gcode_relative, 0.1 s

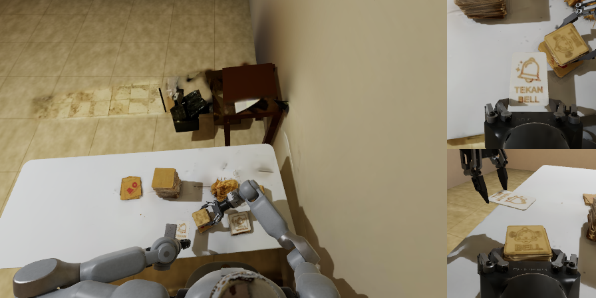R 344 127 54, -32 81 -50, 93 37 0, 79. L 232 225 101, 26 -3 -97, -10 -100 0, 72. Camera 75 38 1274, 48 -2 -88, -2 -100 1

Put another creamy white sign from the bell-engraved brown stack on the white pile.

T1 G91 G1 X0.0 Y0.0 Z0.0 A0.0 B0.0 C0.0 S44.8
T2 G91 G1 X0.0 Y0.0 Z0.0 A0.0 B0.0 C0.0 S30.6
